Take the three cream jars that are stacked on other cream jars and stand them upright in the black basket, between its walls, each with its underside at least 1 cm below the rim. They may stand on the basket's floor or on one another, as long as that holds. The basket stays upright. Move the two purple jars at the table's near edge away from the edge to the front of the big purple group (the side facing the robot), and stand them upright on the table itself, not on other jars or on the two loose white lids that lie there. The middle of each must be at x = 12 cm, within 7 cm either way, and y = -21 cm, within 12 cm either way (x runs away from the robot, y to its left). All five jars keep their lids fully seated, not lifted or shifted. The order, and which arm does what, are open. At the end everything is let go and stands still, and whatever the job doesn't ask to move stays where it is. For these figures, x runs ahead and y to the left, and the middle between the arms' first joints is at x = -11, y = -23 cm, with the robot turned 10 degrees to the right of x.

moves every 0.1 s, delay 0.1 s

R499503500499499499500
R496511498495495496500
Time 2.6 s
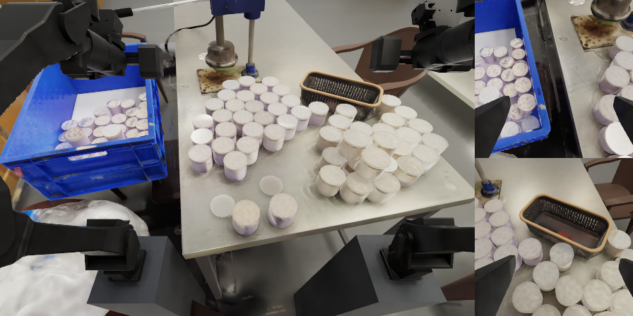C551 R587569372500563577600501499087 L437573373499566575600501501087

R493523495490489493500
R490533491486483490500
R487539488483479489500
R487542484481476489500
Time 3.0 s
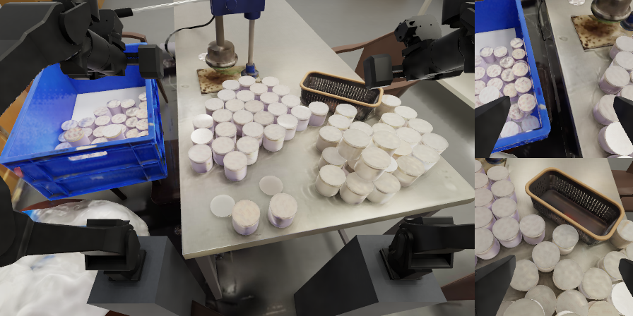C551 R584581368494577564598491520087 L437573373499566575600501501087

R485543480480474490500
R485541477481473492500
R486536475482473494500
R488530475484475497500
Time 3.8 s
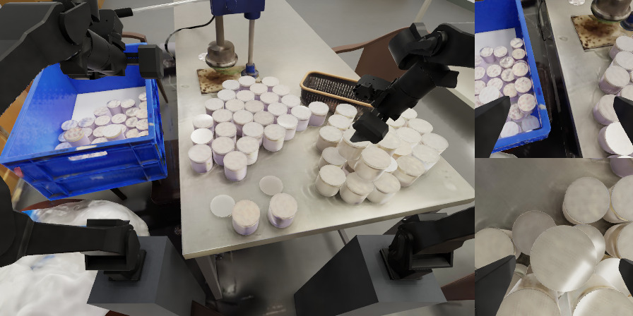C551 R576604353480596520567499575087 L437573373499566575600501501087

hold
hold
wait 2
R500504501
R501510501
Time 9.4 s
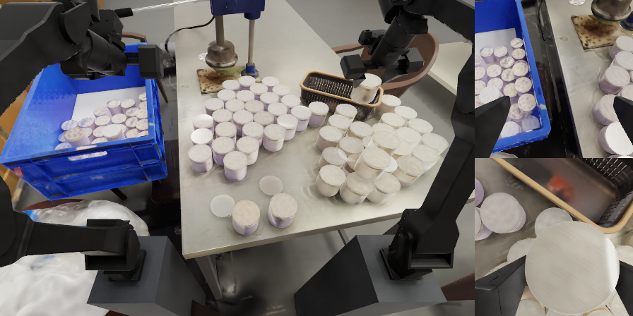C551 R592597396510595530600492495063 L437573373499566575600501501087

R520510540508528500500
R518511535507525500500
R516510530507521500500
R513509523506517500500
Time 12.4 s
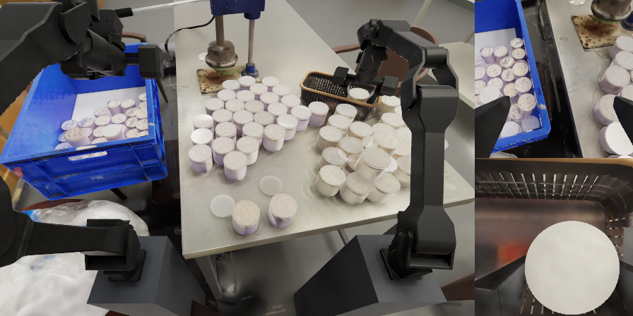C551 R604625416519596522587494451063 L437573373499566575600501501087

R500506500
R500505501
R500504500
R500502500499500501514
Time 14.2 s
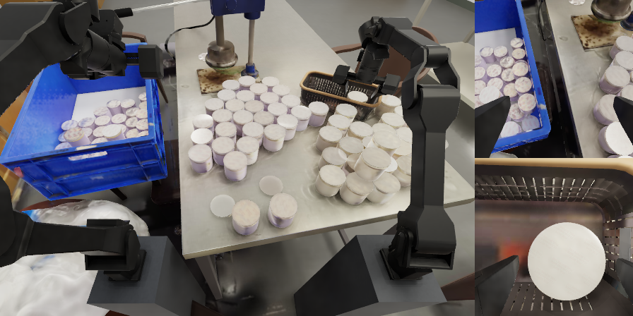C551 R604622416520595524587495451088 L437573373499566575600501501087

R499488498
R499492499
R501497500
hold
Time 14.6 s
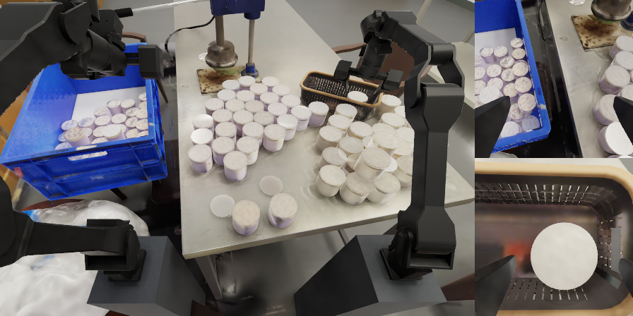C551 R604618416520595526587495450086 L437573373499566575600501501087

hold
R499498499500500500500
R499493496501499499500
R497488492
R495483487502498499500
R494479482503498499500
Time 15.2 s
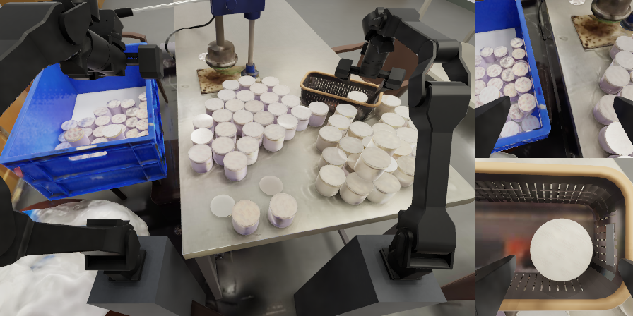C551 R603615414521594527587495451086 L437573373499566575600501501087

R494476476503498499500
R494476471503498499500
R493476466504498499500
R492478461504497499500
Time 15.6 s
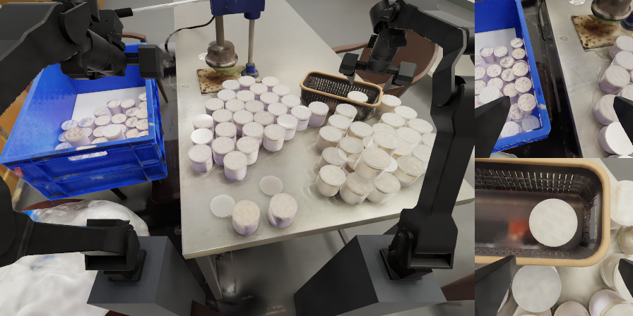C551 R600604402521592532588496453086 L437573373499566575600501501087

R492482457505497499500
R493486454505497499500
R494491452505498499500
R494496451504497499500
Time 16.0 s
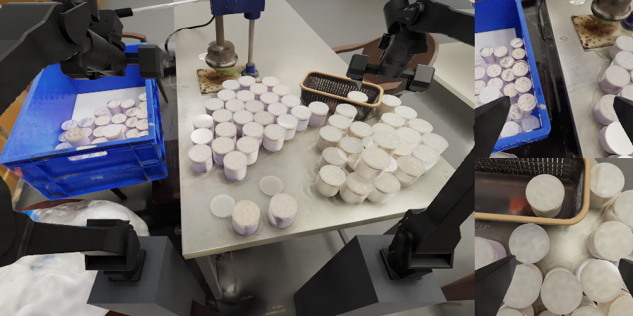C551 R597597384521589540590498457086 L437573373499566575600501501087

R495501452504497499500
R496505454504497499500
R497509457504498499500
R498513461504498499500
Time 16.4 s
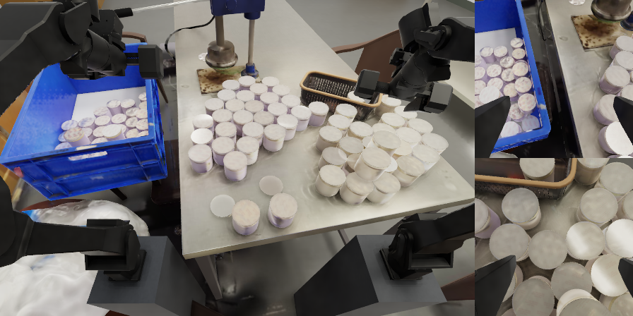C551 R596597367521587545592499460086 L437573373499566575600501501087

R498515465504498499500
R498515471503498499500
R499513477
R500510484502500499500
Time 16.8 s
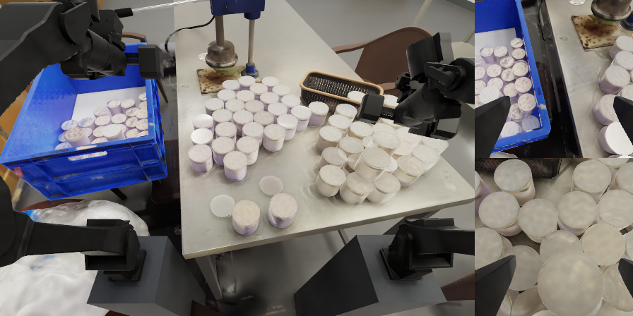C551 R595602354521584550593500462086 L437573373499566575600501501087

R499506490
R499503496
hold
hold
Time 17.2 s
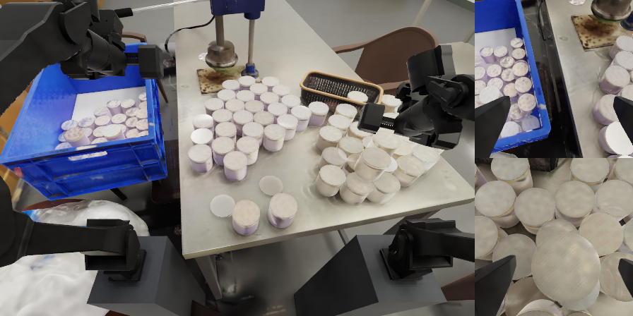C551 R595604351521583551593499463086 L437573373499566575600501501087

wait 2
R500505501
R501509501
R501507501
R500507500
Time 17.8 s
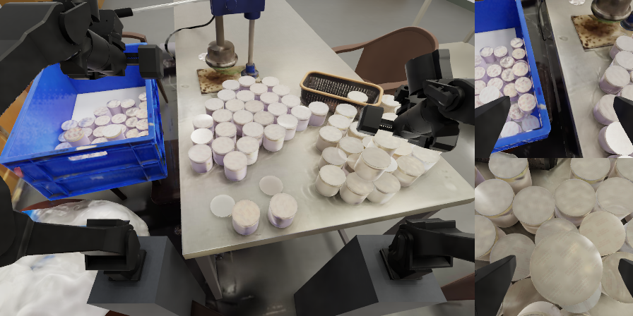C551 R595606351522583552593499462086 L437573373499566575600501501087

R500508501
R500508500
R500508500
R500508500
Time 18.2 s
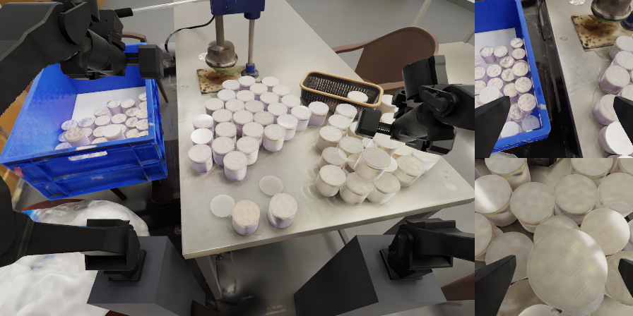C551 R595609351522583551593499462086 L437573373499566575600501501087

R500508500
R500506500
R499505500
R499505500
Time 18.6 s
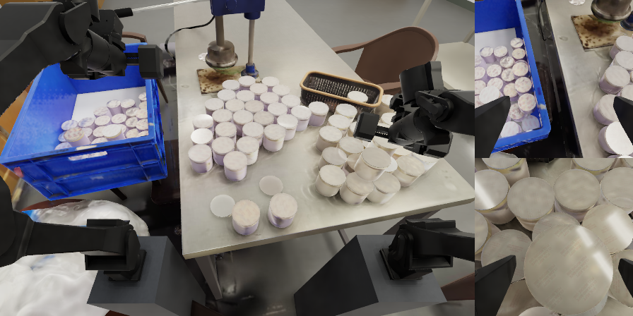C551 R595612351522583552593500462086 L437573373499566575600501501087

R500503500500500500495
R500502500500500500495
R500500500500500500491
R500500500500500500491
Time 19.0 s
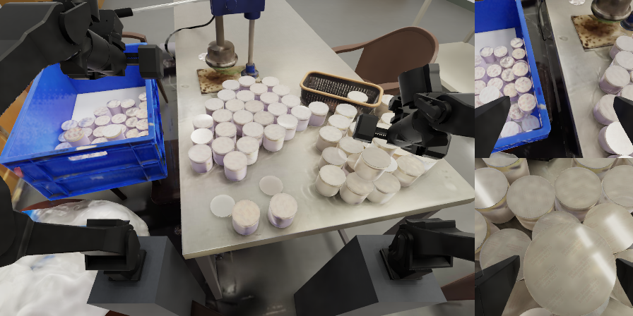C551 R595612351522583552593500462075 L437573373499566575600501501087

R500501500499499500491
R500500500500499500491
R500500500500500500491
R500501499500500500491
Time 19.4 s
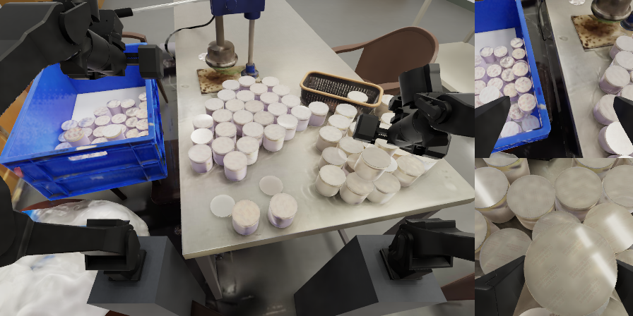C551 R595613351521583552593500463064 L437573373499566575600501501087

R500500500500500500491
R500500500500500500491
R500500500500500500495
R500500500500500500495
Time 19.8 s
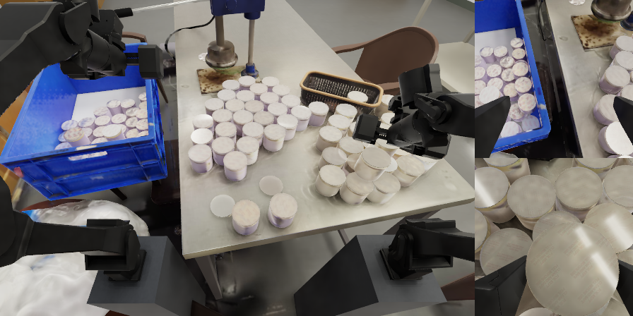C551 R595613351521583552593500463063 L437573373499566575600501501087

R500497500500500500495
R500493500500500500506
R500488500
R500486500
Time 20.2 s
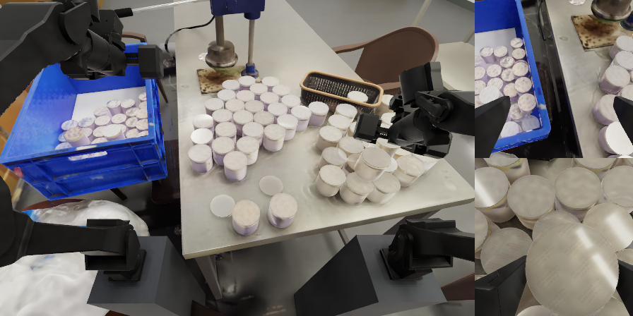C551 R595611351521583551593499463063 L437573373499566575600501501087

R500491500
R500496501
hold
hold
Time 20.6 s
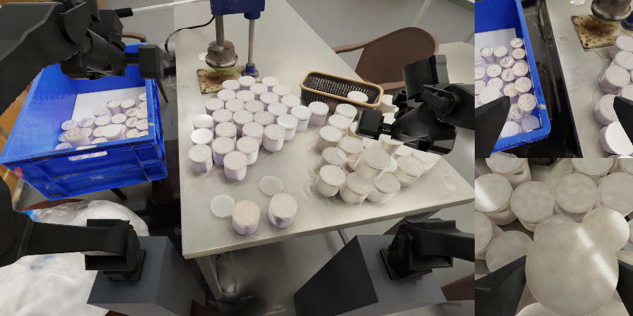C551 R595608351521583552593499463063 L437573373499566575600501501087

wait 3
R499498502
R498495507
R498490514500499500500
R496486522501497500500
R495483529501496501500
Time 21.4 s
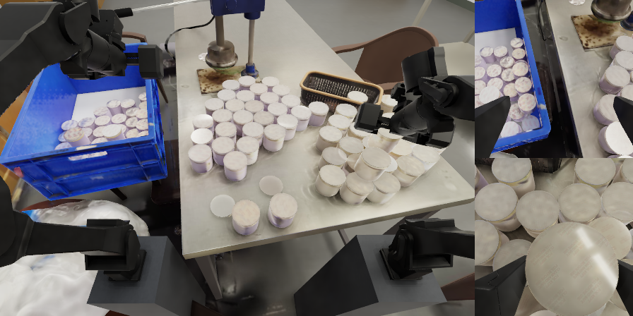C551 R594606355521583552593500464063 L437573373499566575600501501087

R494481535501496501500
R493480542501496500500
R492481547501495500500
R490482551502494500500
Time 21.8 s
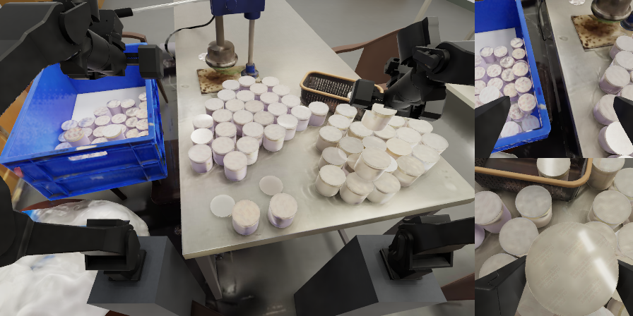C551 R592598370517582554595501469063 L437573373499566575600501501087

R490484554502494501500
R490487557502494501500
R488491559502494500500
R488496558503494500500
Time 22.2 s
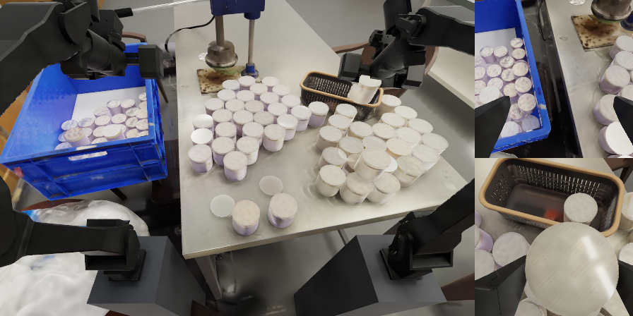C551 R587593395511581558598502478063 L437573373499566575600501501087

R488501556503494500500
R488505554502494500500
R488507552502494500500
R488509548502494500500
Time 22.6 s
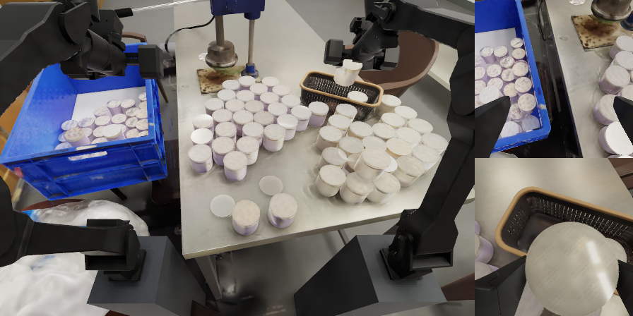C551 R582595417506579561599503486063 L437573373499566575600501501087

R489513543502494500500
R490514537502495500500
R491514531502496500500
R493513525502496500500
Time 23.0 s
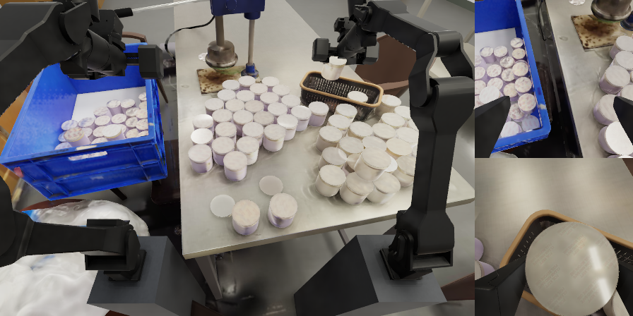C551 R578601433502578563600503493063 L437573373499566575600501501087

R494511520502497500500
R496508514501498500500
R498504508
R499501503
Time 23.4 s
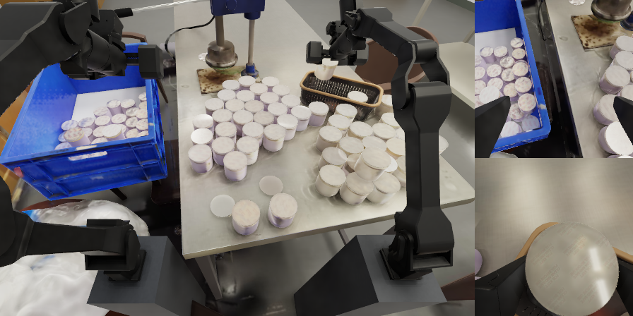C551 R577605439500577564600503497063 L437573373499566575600501501087

hold
hold
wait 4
R500506501499499500500
R500511502
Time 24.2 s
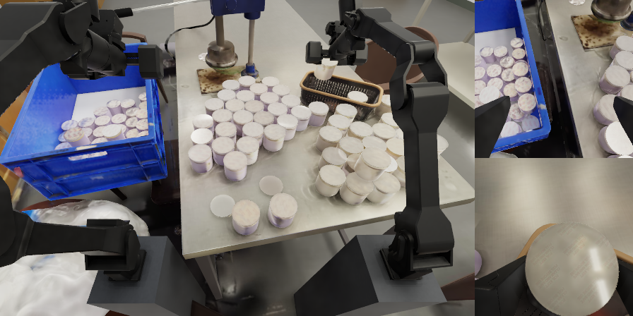C551 R576605439499577564600503497063 L437573373499566575600501501087

R498515502498498500500
R499516502497498500500
R500514502
R500514502498500500500
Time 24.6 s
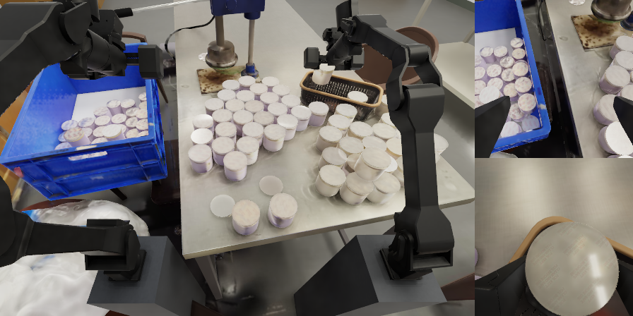C551 R576611439498579562600503499063 L437573373499566575600501501087

R500515501497500500500
R500515501
R500514501498500500500
R500516501
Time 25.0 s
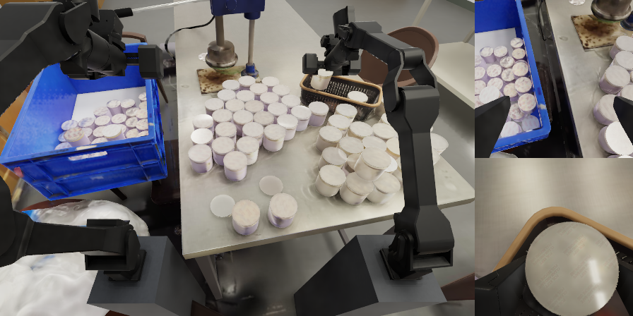C551 R576617440498581559600503499063 L437573373499566575600501501087

R499515501498500500500
R501516501497500500500
R500514501
R500513501498500500500
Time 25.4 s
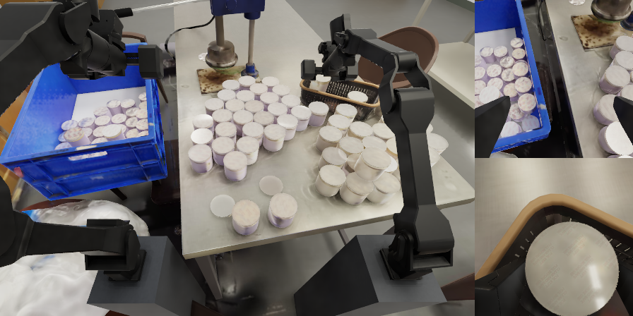C551 R576623440498582557600503499063 L437573373499566575600501501087

R500510501
R500507501
R499506500
R500506500
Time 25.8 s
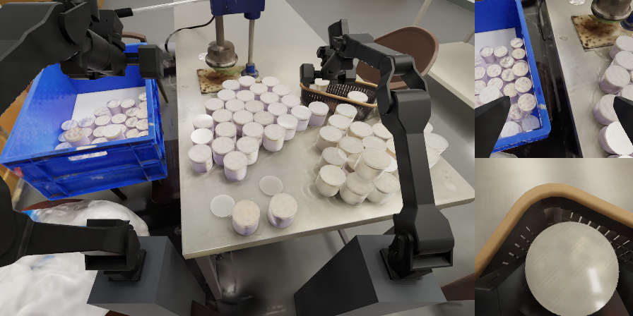C551 R576627440498583556600503499063 L437573373499566575600501501087

R500504500
R500500500499500500514
R500501500499500500512
R500500500500500500507
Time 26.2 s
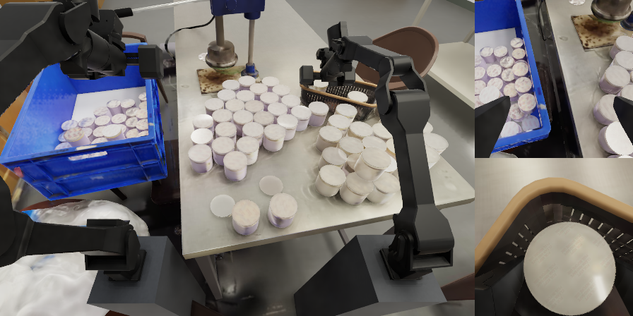C551 R576627440498583555600503499079 L437573373499566575600501501087

hold
hold
hold
hold
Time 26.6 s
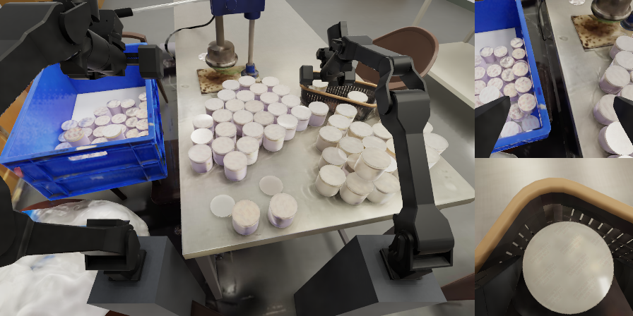C551 R576627440498583555600503499076 L437573373499566575600501501087

hold
R500496500
R500493500
R500489500501500500500
R500488501502500500500
R500487500
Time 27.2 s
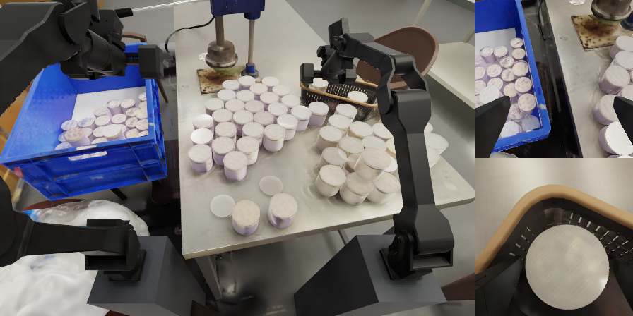C551 R576624440498582556600503499076 L437573373499566575600501501087

R500487499502500500500
R500487499502500500510
R500488498501500500510
R500493499500500500505
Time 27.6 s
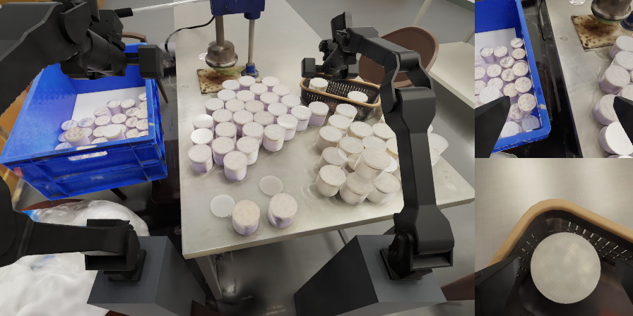C551 R576619440498581558600504499087 L437573373499566575600501501087

R500496500
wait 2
R500498499
R501494495
R502488489499499499500
